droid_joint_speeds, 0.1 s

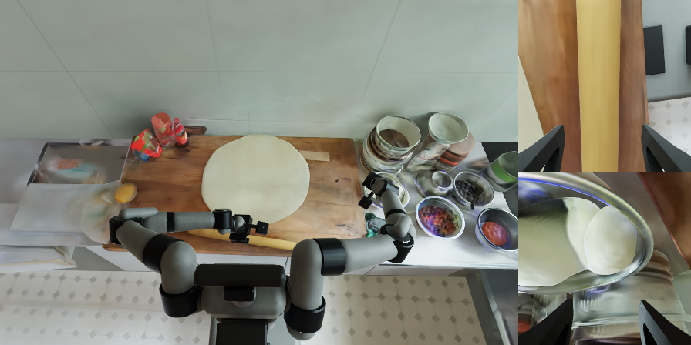R joints -45 63 -56 -66 -72 -19 -20, 497 -521 83, 50 -29 -81, 58 82 7, 45. L joints -51 47 -85 -129 10 56 -33, 265 22 69, -5 -25 -97, -99 14 1, 54. Camera -129 -49 1236, 51 2 -86, 2 -100 -1

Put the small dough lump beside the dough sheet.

[0.21, -0.37, 0.20, 0.41, -0.31, 0.22, 0.08, 0.48, 0.11, -0.11, -0.01, 0.24, -0.10, -0.14, 0.02, 0.40]
